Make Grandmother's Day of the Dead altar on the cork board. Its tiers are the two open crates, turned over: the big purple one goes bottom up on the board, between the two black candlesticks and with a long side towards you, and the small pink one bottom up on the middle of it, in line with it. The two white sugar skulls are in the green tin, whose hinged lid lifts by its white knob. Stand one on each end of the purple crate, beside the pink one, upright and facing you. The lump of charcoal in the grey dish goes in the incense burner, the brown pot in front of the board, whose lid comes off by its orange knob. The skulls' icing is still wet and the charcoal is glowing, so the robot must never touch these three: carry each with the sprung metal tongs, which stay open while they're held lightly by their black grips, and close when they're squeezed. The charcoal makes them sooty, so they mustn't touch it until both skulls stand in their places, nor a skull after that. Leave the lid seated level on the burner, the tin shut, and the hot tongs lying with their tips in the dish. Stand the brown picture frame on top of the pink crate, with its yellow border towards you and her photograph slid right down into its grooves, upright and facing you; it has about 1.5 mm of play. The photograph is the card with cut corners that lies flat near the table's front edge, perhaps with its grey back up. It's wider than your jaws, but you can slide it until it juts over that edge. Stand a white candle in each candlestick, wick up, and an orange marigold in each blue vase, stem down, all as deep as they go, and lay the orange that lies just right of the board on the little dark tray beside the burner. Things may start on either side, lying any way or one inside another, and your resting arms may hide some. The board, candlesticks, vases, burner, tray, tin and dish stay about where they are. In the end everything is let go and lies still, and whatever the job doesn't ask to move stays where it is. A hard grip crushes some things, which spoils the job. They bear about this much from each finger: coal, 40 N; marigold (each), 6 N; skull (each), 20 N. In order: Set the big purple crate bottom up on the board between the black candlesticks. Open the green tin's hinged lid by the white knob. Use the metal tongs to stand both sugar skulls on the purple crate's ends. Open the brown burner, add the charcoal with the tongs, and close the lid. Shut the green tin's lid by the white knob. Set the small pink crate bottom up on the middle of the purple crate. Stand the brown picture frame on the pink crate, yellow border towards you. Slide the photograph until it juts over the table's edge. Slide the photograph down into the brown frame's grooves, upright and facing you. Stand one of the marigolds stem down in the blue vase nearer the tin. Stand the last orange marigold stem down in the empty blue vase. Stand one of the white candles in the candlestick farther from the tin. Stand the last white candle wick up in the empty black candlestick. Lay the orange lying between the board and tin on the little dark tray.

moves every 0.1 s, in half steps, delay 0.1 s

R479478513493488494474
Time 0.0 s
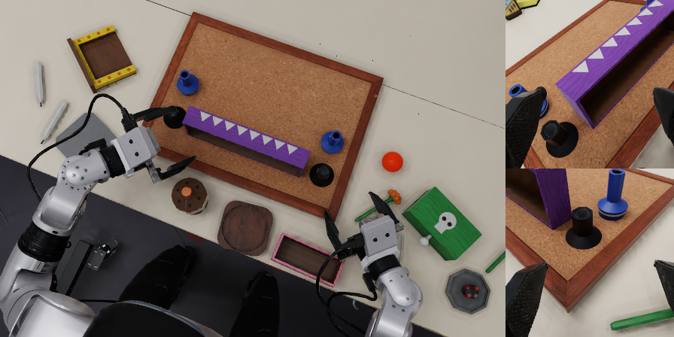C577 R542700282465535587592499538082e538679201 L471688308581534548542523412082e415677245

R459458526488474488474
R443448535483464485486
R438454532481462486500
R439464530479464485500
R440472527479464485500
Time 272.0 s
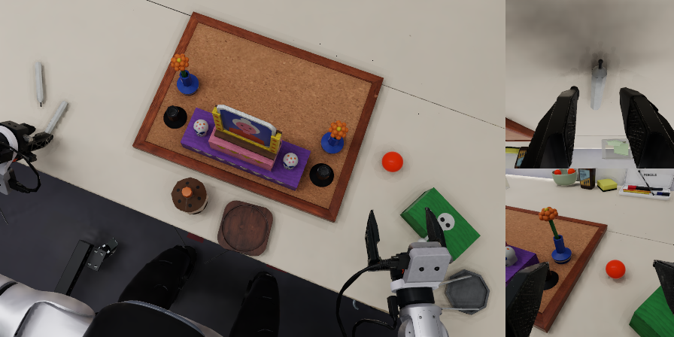C577 R556675275495520598600501505081e547659185 L403707314521587544408501540031e402645254

L504516509
L506514508e510502518
L502510506
L502506499
hold
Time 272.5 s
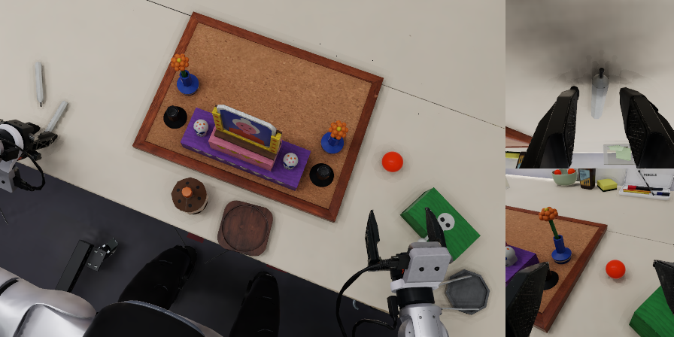C577 R556675275495520598600501505081e547659185 L404709315520588543409501541031e403646256

L504498505
L502498504
L502498504
L503498503
L502498504
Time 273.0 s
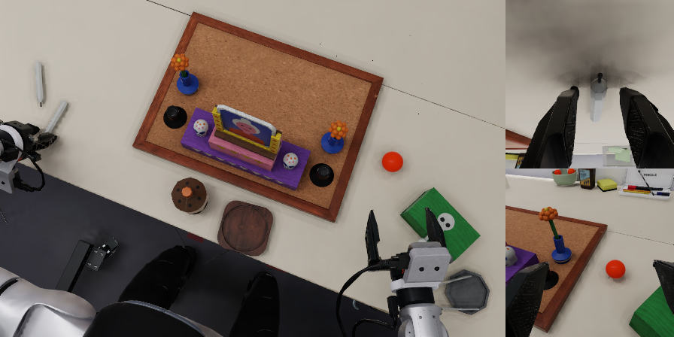C577 R556675275495520598600501505081e547659185 L404709315520588543409501541031e403646256

hold
hold
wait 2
L503500501500502500495
L501500502500502500495
L500500500500500500492
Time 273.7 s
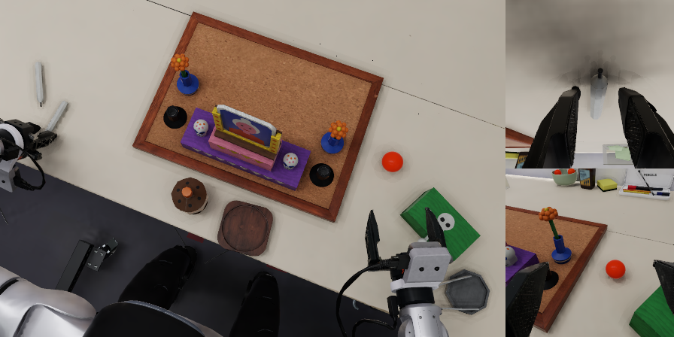C577 R556675275495520598600501505081e547659185 L404709315520588544409501541028e403646257

L499502498500500500492
L501502497500500500492
L499502498500500500492
L498502496498500501492
L497502497498500501493
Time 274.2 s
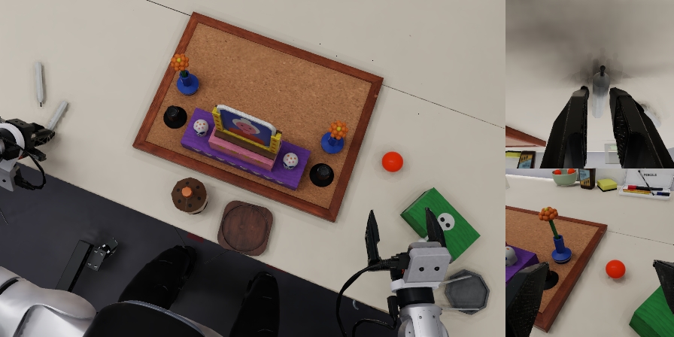C577 R556675275495520598600501505081e547659185 L404709316521587544409501542015e403646257

L497502497498498501494
L497502497500498500495
L499502498500500500495
L499500498498500501495
L499502498498500501506
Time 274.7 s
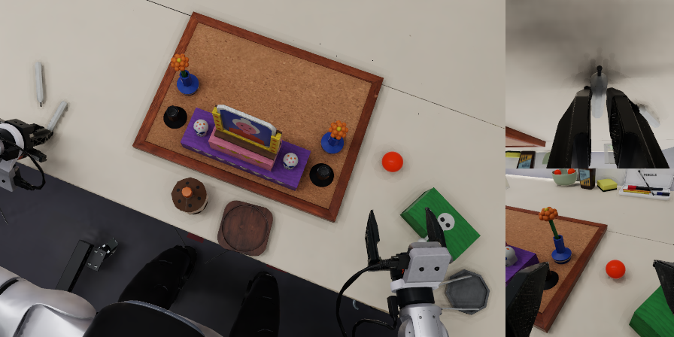C577 R556675275495520598600501505081e547659185 L404709316521587544409501542011e403646257

hold
hold
hold
L504472500499498498500
L508442499497496497500
L527430497494490492500
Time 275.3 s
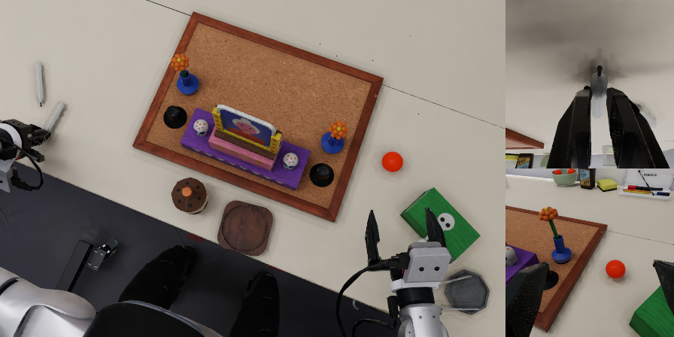C577 R556675275495520598600501505081e547659185 L403705315519589542408501540011e403643257

L542436496490484487500
L553450491485476480500
L559454491483472479500
L563454495482470477500
L561458496482468477500
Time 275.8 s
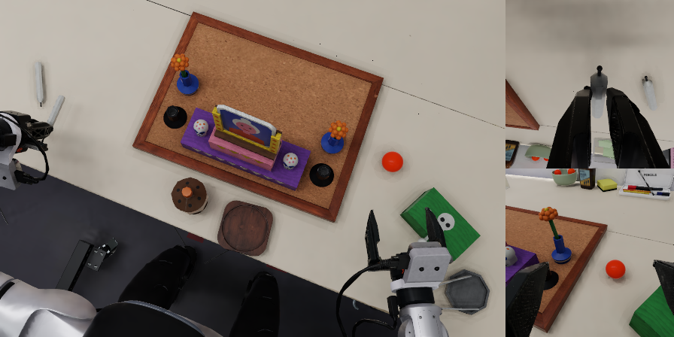C577 R556675275495520598600501505081e547659185 L411695313521591536404512524011e404636256

L559464495479466476500
L556466494479466476500
L557466496478466474500
L553466497480466474500
L554468499480466474500
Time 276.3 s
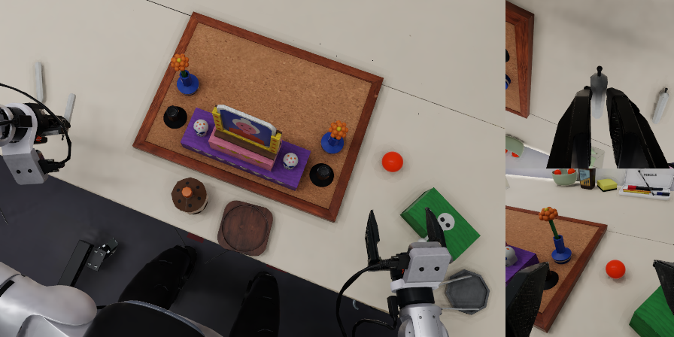C577 R556675275495520598600501505081e547659185 L422688312525593527404528492011e405637260

L551472498478466474500
L554472499480466474500
L550474501480464474500
L548474502478464474500
L548472506480464472500
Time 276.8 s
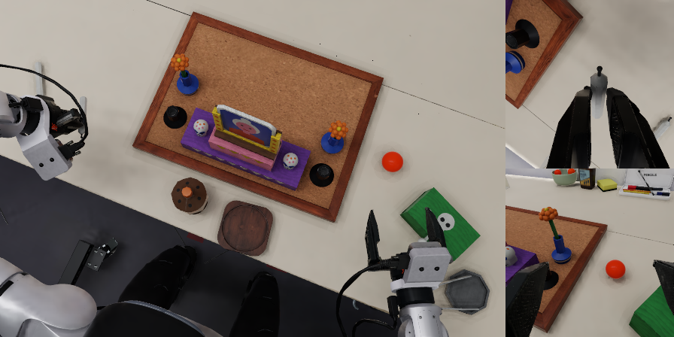C577 R556675275495520598600501505081e547659185 L429684311532593519413537466011e406637261

L545472505480464474500
L545476505480464474500
L544476506478464474500
L540474507478462474500
L540476507480462474500
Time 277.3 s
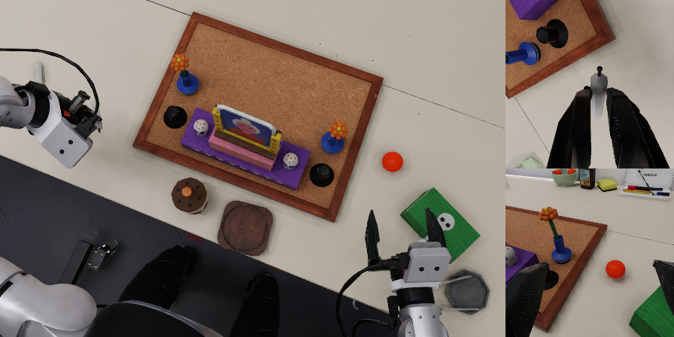C577 R556675275495520598600501505081e547659185 L437681312542590514435541435011e407637262

L537478506478464474500
L535480507479464476500
L534480508479464476500
L534482508478464474500
L531482511480464474500
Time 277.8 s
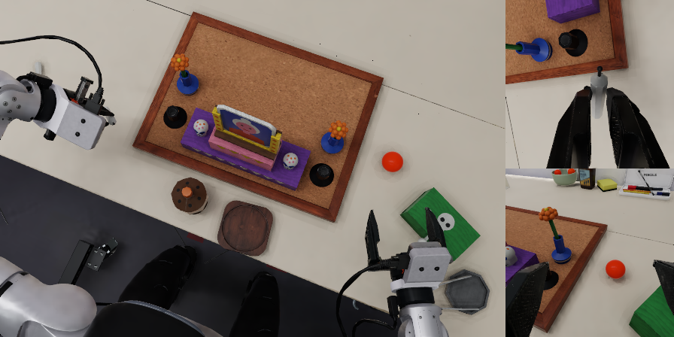C577 R556675275495520598600501505081e547659185 L442679312551585512459536416011e407637262

L529482512480464474500
L531484511480464474500
L529486512479464476500
L526488511479464476500
L524488512478464474500
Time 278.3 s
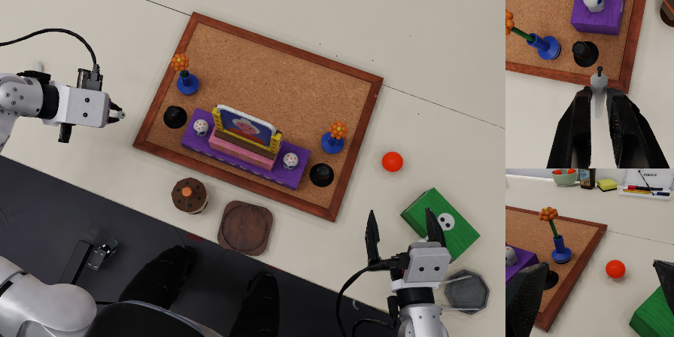C577 R556675275495520598600501505081e547659185 L446679314560579514489525404011e407637262

L523488514480464474500
L517494515478464474500
L514498514479466476500
L510502513480468478500
L504502516483470479500
